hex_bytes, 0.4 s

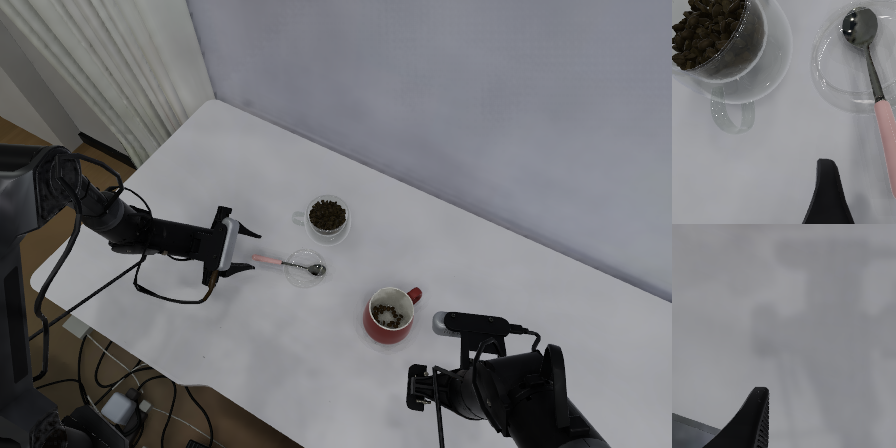R 178 630 98, 2 99 13, 99 0 -12, 99. L -151 743 372, 74 65 17, -19 44 -88, 51. Camera 823, 1 86 51, 100 -2 0

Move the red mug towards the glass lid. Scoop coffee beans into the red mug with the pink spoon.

8008008008008008000008627DC60B8127DA7E0598
